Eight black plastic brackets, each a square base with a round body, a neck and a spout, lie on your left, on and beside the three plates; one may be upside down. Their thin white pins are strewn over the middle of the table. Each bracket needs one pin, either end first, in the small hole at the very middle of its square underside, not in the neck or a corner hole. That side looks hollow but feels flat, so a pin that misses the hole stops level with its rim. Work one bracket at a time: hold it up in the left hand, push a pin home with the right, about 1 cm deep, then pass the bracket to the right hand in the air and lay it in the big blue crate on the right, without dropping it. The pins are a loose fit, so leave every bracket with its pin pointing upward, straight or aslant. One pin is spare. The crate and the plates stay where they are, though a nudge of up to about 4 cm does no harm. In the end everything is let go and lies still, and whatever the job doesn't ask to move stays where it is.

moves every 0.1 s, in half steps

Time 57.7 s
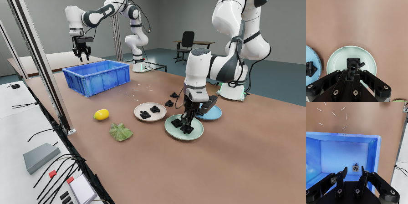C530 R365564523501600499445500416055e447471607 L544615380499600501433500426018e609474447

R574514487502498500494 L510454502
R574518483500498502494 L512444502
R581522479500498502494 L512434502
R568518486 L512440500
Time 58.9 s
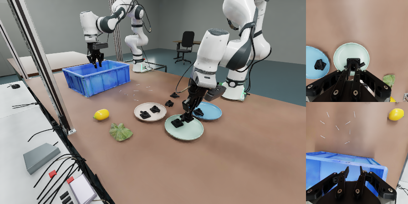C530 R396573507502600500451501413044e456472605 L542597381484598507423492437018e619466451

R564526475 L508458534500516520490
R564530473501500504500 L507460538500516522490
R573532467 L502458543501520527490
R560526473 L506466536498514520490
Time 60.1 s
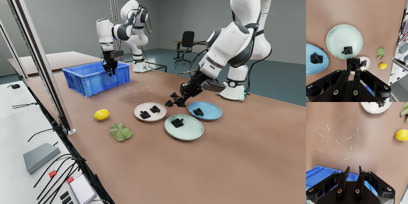C530 R424584493502600501457501410038e465478599 L536585394456588518416467457018e630460457

R562524461500502502494 L510472543498512520490
R565526459498500502494 L508470546498514522490
R574528455498500502495 L504468554499516526490
R560522462 L510474545498512520490
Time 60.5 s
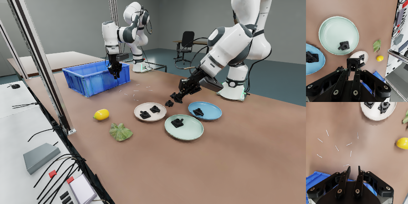C530 R434588488502600501459501409032e467482596 L534582399447582522418457463018e632459459

R560524460 L512476547498512520490
R565526457500502502500 L509474549498514520490
R572530452498500502500 L506472554500516524490
R558524462 L510478545499512518490
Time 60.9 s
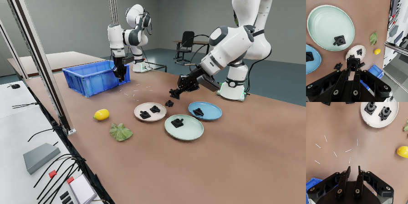C530 R443592482501600500461501408032e470486592 L532578405440576527420448470018e634458460

R560532462500500502494 L510478545498512520490
R560536462500502502494 L509478549498512522490
R569542458500502500495 L506476556499514526490
R555534466 L512482547499512518490
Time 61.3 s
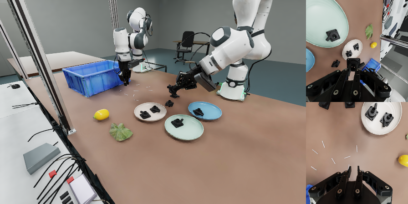C530 R452597477501600500463500407026e473491589 L529576411434568532425438476018e635458461

R553544467500500502500 L512482547498512520490
R551552469 L507480550498512522490
R555560466500500502500 L504478556499514526490
R551574469500502502495 L504478566498518530490
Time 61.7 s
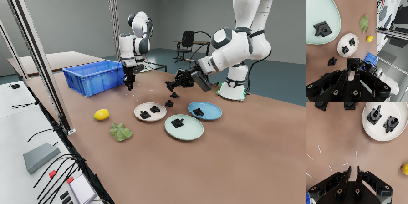C530 R460604473501600500465501406027e475498585 L527573417428559537432429481018e636458462

R542584469500502502495 L501476573500520535490
R527570475 L505482560499516526490
R514564480 L505486562499516528490
R505556483496506499500 L500486565498518532490
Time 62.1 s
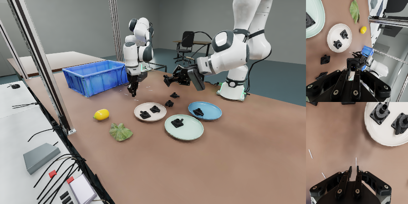C530 R465618470500600502467502406022e477508581 L524568427423545546445417489018e636458462

R503542486496506499500 L496486575499520540490
R500530490496506497500 L494492578498522542490
R502514490496506499500 L492500578498522542490
R504502491 L488504575499522540490
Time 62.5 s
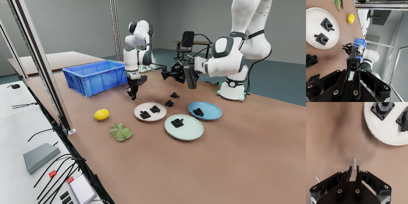C530 R465623470500600501466501406022e476511580 L521563439421526555466406496018e634458460

R506496491 L494512552501514527490
R505496493 L493512548502512525490
R505496495 L494508542500510524490
R505498497 L492506541500510524490
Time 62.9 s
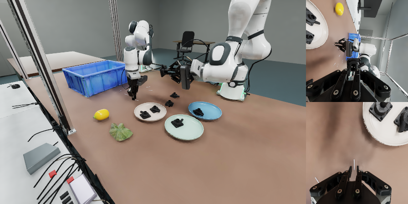C530 R465623469500600500465500406022e476511580 L520562446422515561480402498018e630460457

R504498499 L495510529499508516490
L495512526499506514490
L494512521500504512490
L496510522502504511490
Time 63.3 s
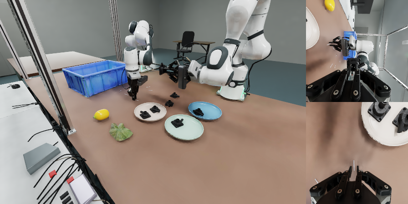C530 R466623469500600500464500407022e476511580 L518561450423506564492400500018e627462454

L498512522502504511490
L498514520502504509490
L498514520501504508490
L498514520501504508490
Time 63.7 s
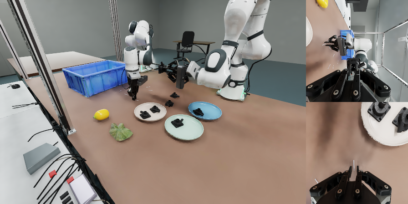C530 R466623469500600500464500407022e476511580 L517560453424501565498400500018e625463453

L499514516
L500516510
L503518507
L503516505
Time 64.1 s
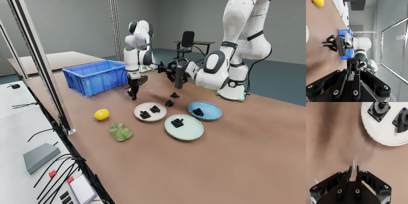C530 R466623469500600499464500407022e476511580 L517560454425499566502400501018e623464452

L505516505
L505516505
R497500504 L505514505
R499500504 L506512503
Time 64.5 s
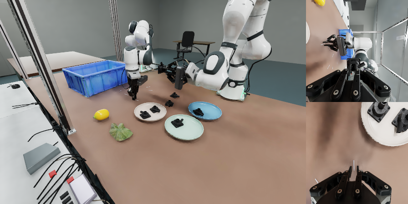C530 R466622469500600499464500407022e476511580 L517561454425499566502400500018e623464452

R499500504 L504508503
L504504503
hold
hold
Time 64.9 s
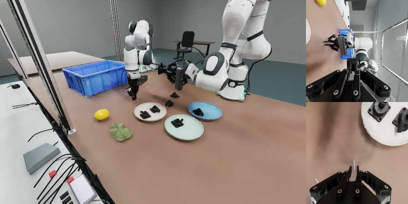C530 R466622469501600500464500407022e476511580 L517562454425499566501400500018e622465451

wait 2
R500506500
R502510500
R502512500
R500512500
R498510498
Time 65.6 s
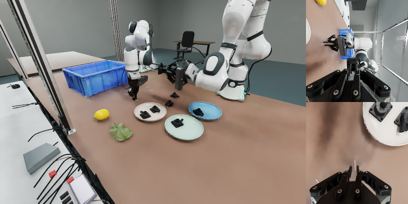C530 R466623470501600500464501407022e476511580 L517562455425499566501400500018e622464451

R499510496
R499508496
R499508496
R497508493 L502496500
R497508493 L502496500
R497508495 L502496500
R497508495 L502496500
R499508496
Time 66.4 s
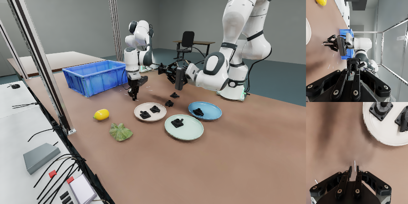C530 R466624470501600500464500407022e476511580 L517562455425500566501400500018e623464451

R499506496
R499504496500498500492
R499504496500498500492
R499504496500498500492
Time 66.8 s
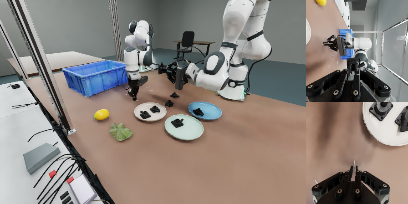C530 R466624470501600500464500407014e476511580 L517562455425500566501400500018e623464452

R498504498
R498504498
R498504498
R498504498
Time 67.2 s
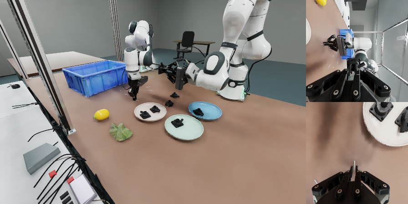C530 R466624469501600500465500406014e476511580 L517562455425500566501400500018e623464452

R498504498
R498504500
R498504502
R498504502502500500493
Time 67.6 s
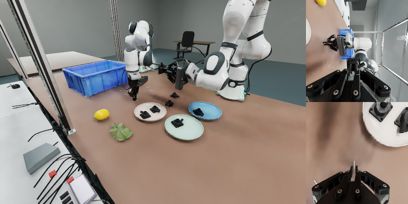C530 R466624469501600499465500406014e476512580 L517562455425500566501400500018e623464452

R498504502502502500493
R498504502502502500494
R497504504
R497504504
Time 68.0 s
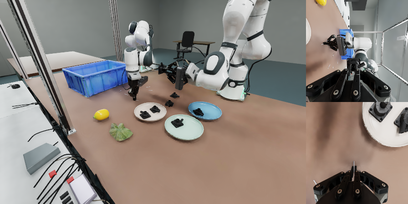C530 R466624469501600499465499406007e476512580 L517562455425500566501400500018e623464452

R497504504
R497504504
R497504506
R497504506
R497504506
R499504506502502500493
R499504506502502500493
R497504506502502500493
R497504506
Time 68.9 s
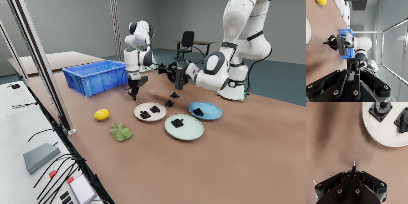C530 R466624469501600499465499406001e476512580 L517562455425500566500400500018e623464452

R499504506
R499504506
R497504506
R497504506
R499504506
R499504506
R497504506
R497504506
R497494506
R497484506
R497454506502508500499
R497424507502514500499
R499396514502528498499
R504376523502538498499
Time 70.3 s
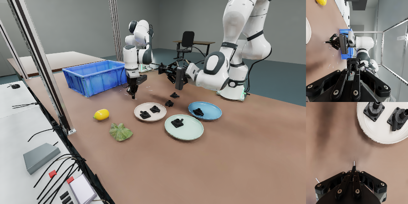C530 R464619467499600499459499409001e476510581 L517562455425500566500400500018e623464452

R507380530503538496499
R506384544503540496499 L493500505
R501390559505542497499 L488500508
R500404563505540497499 L486500512
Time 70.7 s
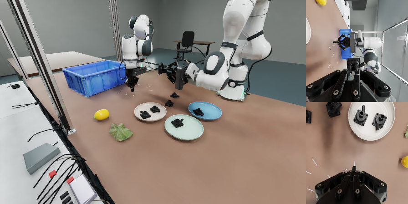C530 R463605468499600498443498418001e477502584 L517562455425500566500400500018e623464452

R499402573505542497499 L471502525
R498402579505544495499 L457502537
R498410579505540495499 L450502539
R496412585503540494499 L434502549
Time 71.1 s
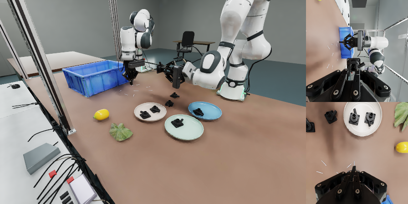C530 R461594474499600498428498430001e479493589 L514562459427501568500400501018e622464453

R494414588503540494499 L421502554
R493420590503540496499 L416504558504494501490
R495420595505540497499 L411506561504494501490
R494422597505540497499 L409510560504494501490
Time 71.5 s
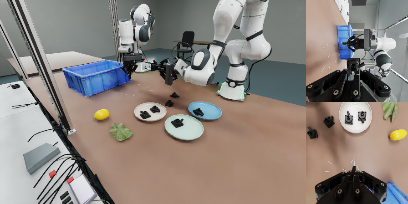C530 R459584481499600498417498445001e479485596 L505561468427501568500400501018e619465455

R494424599505540497499 L407512560504494499490
R494424599505540495499 L405512562504494499490
R496424599505538495499 L405512564504494501490
R499426593505536495499 L409510560504494501490
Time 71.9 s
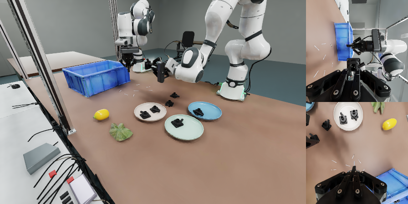C530 R456575489498600498408498462001e479477604 L494561478427501568500400501018e614466457

R507432585503532494499 L415512553504494501490
R510442575503528494499 L423512545504494501490
R514452568503522494499 L432512536504494501490
R513462559505518495499 L444512528504494501490
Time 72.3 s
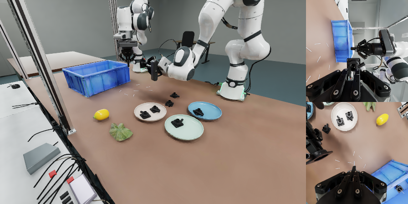C530 R456568494499600497404498473001e478471610 L486561485427501569500400501018e610468458

R515472550505512495499 L451512523504492499490
R515476541505508497499 L456512520504492499490
R516480535505506497499 L460512519504492499490
R516480534505504497499 L462510517504494499490
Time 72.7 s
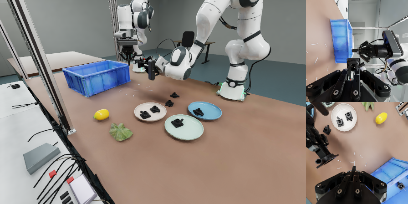C530 R457565495499600497403499477001e477470612 L482561488427501568500400502018e608470458

R514480533505504497499 L465512516504494499490
R513480531505502497499 L467512512504492501490
R515478527 L469512513504492501490
R518476524 L469512515504492501490
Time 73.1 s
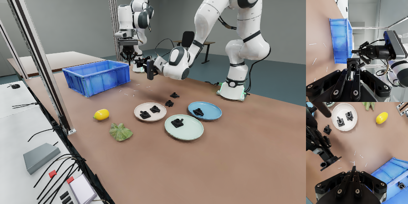C530 R458565496499600498403499477001e477470612 L480561489427501569500400501018e607470459

R516476523 L471512513504492501490
R514478523 L474512509502492500490
R512480523 L477512506502494500490
R510482524504504499499 L479512504502494500490
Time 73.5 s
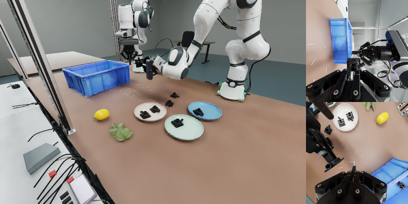C530 R459565496499600499403499477001e477470613 L479561490427501568500400501018e606471459

R508484522 L481512505502494500490
R507486518 L483512505502494500490
R504492513 L485512505502494500490
R501500508 L489508504
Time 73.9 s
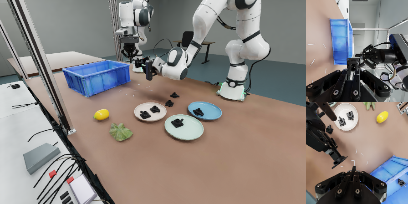C530 R460562498500600500402500478001e476468614 L477562491426500567499400499018e605472459

R499506506 L494504501
R499508504
R500506500
R501504496 L502496498
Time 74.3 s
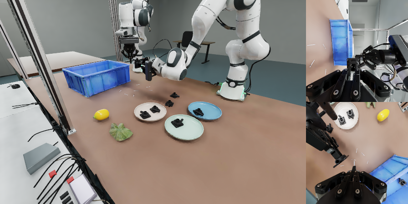C530 R460563499500600501402500478001e476468615 L476563491425500566500400500018e604472459

R501500494
R499500494
R499500494
R499500494
R499500496
